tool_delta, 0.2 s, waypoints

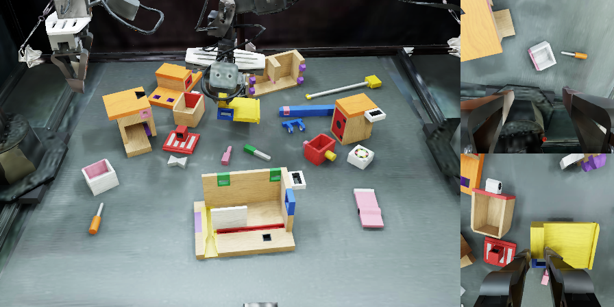R -31 503 683, -11 99 2, 99 11 -4, 16. L -267 378 577, 2 98 -18, 19 -18 -97, 50. Camera 586, -2 70 72, 100 3 0

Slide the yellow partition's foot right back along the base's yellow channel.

R475504478513501499484 L523500495488502490499
